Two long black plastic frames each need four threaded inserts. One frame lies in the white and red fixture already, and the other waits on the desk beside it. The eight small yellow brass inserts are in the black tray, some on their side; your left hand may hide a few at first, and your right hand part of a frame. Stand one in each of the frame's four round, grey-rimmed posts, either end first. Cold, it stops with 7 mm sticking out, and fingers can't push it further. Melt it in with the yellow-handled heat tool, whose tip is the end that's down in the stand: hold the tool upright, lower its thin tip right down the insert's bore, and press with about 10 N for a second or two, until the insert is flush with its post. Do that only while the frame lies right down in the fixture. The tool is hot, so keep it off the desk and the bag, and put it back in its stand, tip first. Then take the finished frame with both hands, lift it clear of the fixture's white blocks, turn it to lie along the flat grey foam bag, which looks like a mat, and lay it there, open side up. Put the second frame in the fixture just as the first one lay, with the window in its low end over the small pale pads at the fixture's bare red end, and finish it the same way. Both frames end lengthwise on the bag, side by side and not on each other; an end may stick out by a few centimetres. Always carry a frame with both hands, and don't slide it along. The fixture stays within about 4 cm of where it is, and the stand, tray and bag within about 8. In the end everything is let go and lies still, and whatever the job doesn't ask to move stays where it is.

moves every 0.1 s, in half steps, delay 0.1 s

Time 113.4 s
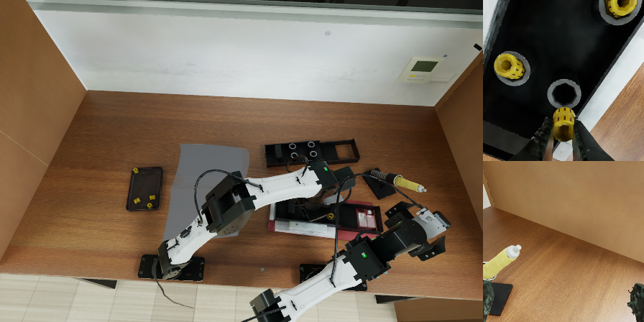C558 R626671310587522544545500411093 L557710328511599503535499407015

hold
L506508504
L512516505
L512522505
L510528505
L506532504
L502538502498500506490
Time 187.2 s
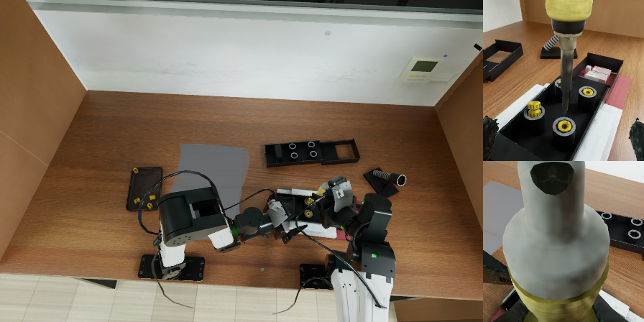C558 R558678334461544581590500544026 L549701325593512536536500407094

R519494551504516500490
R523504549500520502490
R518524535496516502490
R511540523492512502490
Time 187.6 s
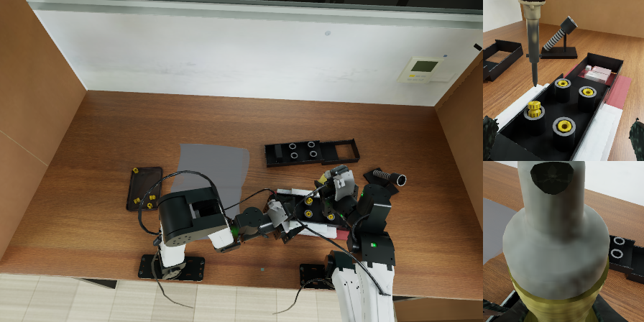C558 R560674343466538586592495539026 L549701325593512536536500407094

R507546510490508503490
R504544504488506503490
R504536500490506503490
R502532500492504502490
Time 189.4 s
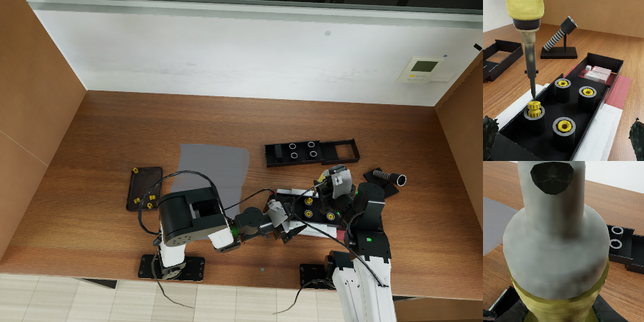C558 R560681344467543584593499536026 L549701325593512536536500407094

R500502504
hold
hold
hold
hold
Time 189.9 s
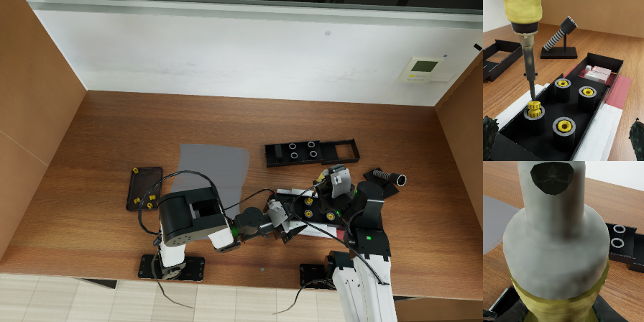C558 R560681345467544584593500536026 L549701325593512536536500407094

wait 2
R500496500
R500496500
R500500502498500500490
R500504502496498500490
R498506504
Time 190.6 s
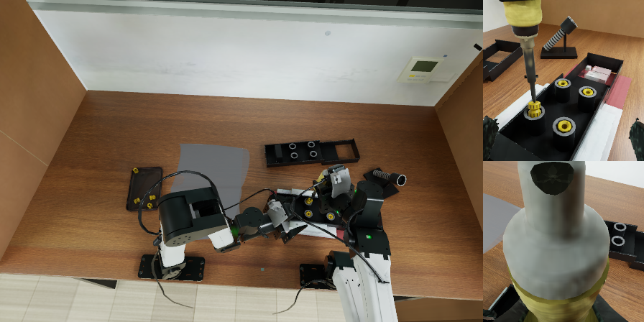C558 R560682345467545583593500536026 L549701325593512536536500407094

R498504504496498502490
R498504502
R498504502496498502490
R496502500
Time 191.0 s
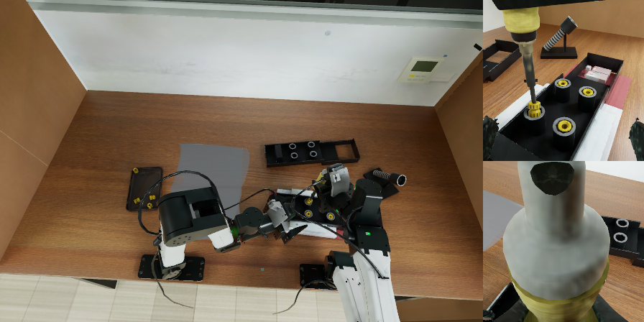C558 R560683346467546582593502537026 L549701325593512536536500407094

R496502500
R494502498498496502490
R492502496496494504490
R492502496496494504490
R490502497496494504490
R490506497496494504490
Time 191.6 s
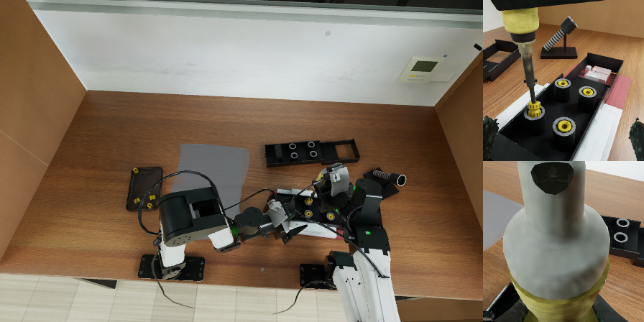C558 R560684346467547582593502537026 L549701325593512536536500407094

R492508498494494504490
R492512500492494504490
R492514502492494504490
R492514500492494504490
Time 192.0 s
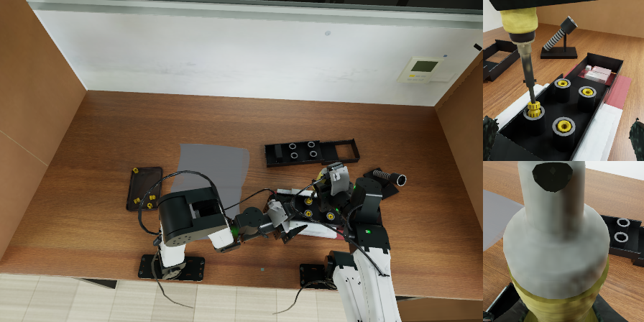C558 R560684346466547582593502537026 L549701325593512536536500407094

R492514496494494504490
R494514496494496504490
R494514494494496502490
R494514494494496502490
R494512494494496502490
R494512494494496502490
R494512496494496502490
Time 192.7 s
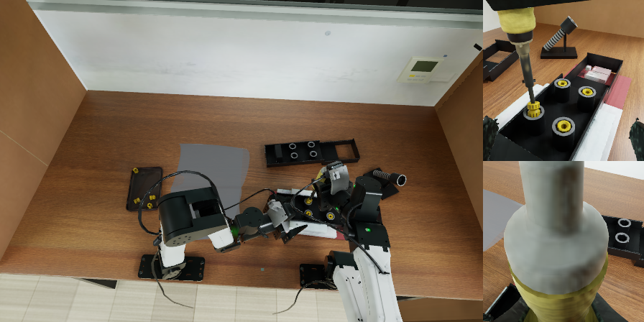C558 R560684347466547581593502538026 L549701325593512536536500407094

R494512496494496504490
R494512494494496504490
R494512494494496504490
R494512494494496504490
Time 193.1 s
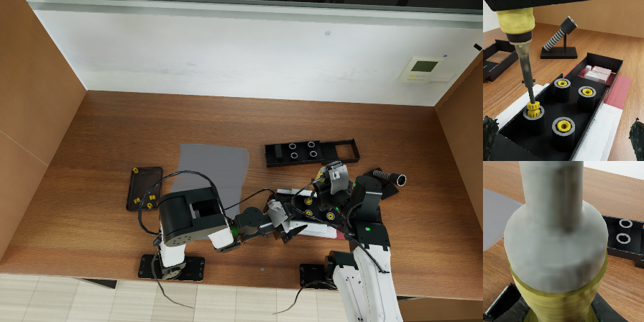C558 R560684347465547581592502538026 L549701325593512536536500407094

R494512494494498504490
R494510494496498502490
R496510494
R494514492
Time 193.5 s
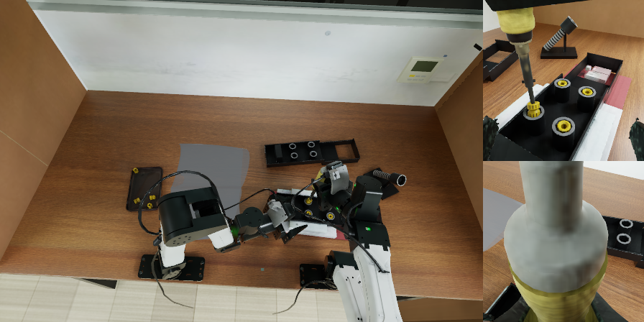C558 R560684347465547581592502539026 L549701325593512536536500407094

R494516492
R493518488
R491522486498500502490
R491524484502502500490
R491526482502504500490
R493528482500506500490
R493530484500506502490
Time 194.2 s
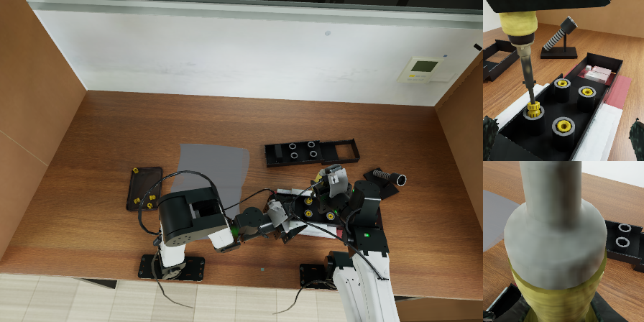C558 R559684345466543583592498538026 L549701325593512536536500407094

R495530488496506502490
R497530490492504504490
R498530492490504505490
R498530492490502505490
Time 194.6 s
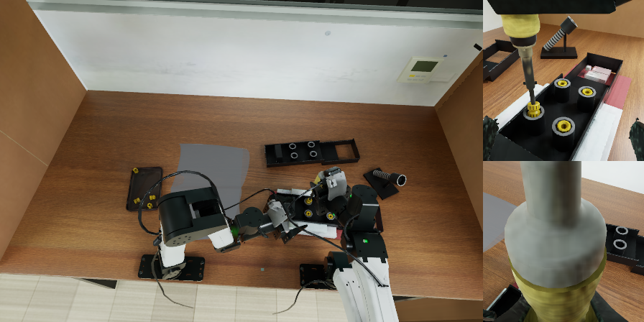C558 R559684345467542585593496537026 L549701325593512536536500407094

R498530492490502505490
R498530492490502505490
R498530492490502505490
R498530492490502505490
R498530492490502505490
R498530492490502505490
R498530492490502505490
R498530492490502505490
R498530492490502505490
R498530492490502505490
R498530492490502505490
R498530492490502505490
R498530492490502505490
R498534492490502505490
R496536492490502505490
R496538492490502505490
R495538490490502505490
R495538490490502505490
R495538490490502505490
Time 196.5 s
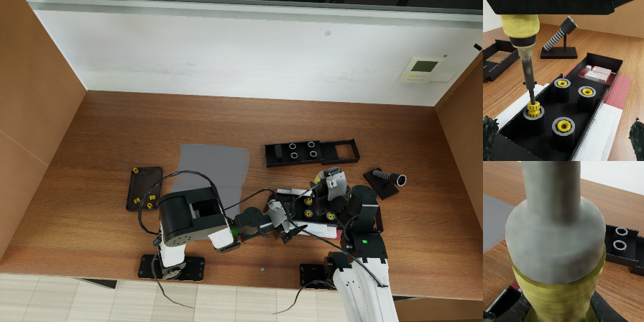C558 R559684345468541585593496537026 L549701325593512536536500407094

R498538492488502505490
R498540492488502505490
R495540490488502505490
R497540490488502505490
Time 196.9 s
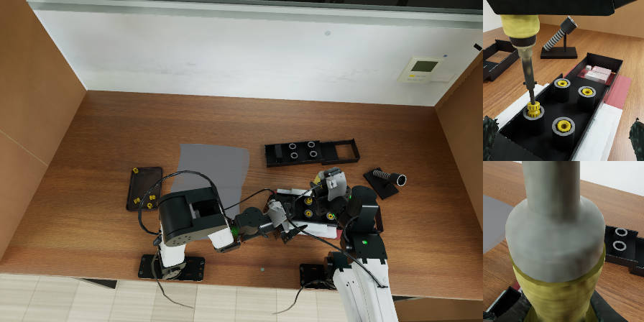C558 R558684345468540586593496537026 L549701325593512536536500407094

R497540490488502503490
R498538492488502503490
R498538492488502503490
R498538492488502503490
R498538492488502503490
R498538492488502505490
R498538492488502505490
R498538492488502505490
R497540490488502503490
R497540490488502503490
R498538492488502505490
R498536492488502503490
R498538492488502503490
R498538492488502503490
R498538492488502505490
R496536492490502503490
R493534490494500500490
R493534490494500498490
R491532490496500498490
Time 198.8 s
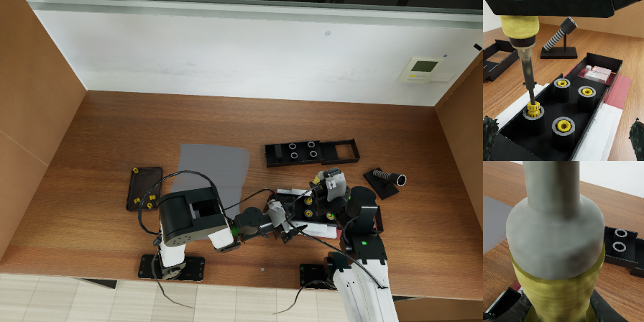C558 R558684344468539586593495537026 L549701325593512536536500407094

R491530490498500496490
R491530490
R491528490498500496490
R489528491498500494490
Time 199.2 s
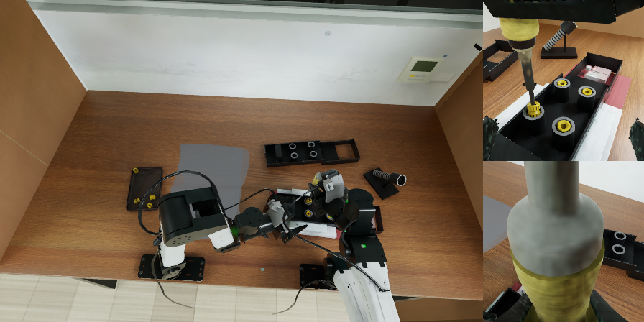C558 R557684344469538587593492537026 L549701325593512536536500407094

R489528491498502494490
R489528491498502494490
R491528490498502494490
R498514492504504492490
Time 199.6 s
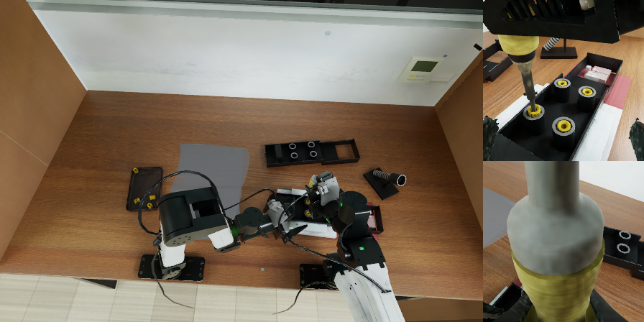C558 R555687343469540586591487539026 L549701325593512536536500407094

R498502492506504494490
R498502492506506494490
R500500494504506496490
R504500496504506500490
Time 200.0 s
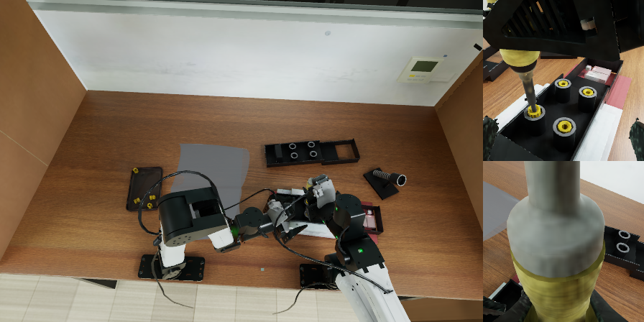C558 R553687342471539587591482538026 L549701325593512536536500407094

R506500498
R506500498
R506500498
R504498498
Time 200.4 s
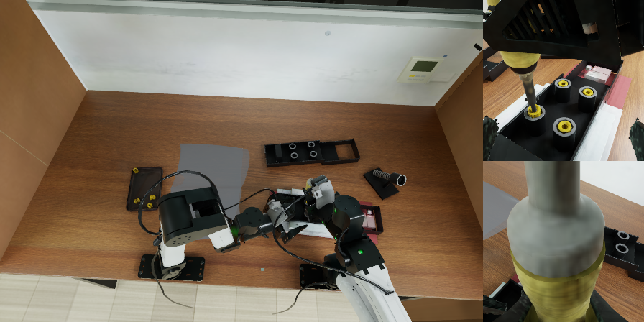C558 R553688342471538588591482538026 L549701325593512536536500407094

R504498500
hold
hold
hold
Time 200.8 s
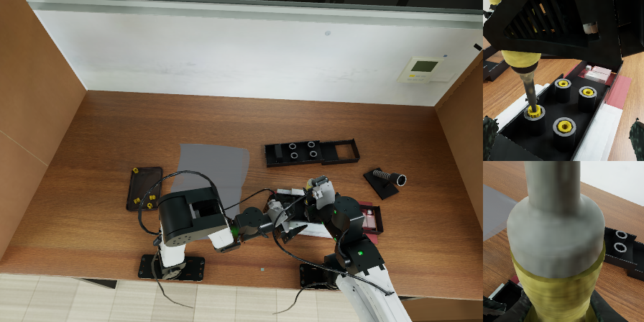C558 R554687342472538588592483536026 L549701325593512536536500407094

hold
hold
R506498502496500502490
R510498505492500506490
R510496507491498511490
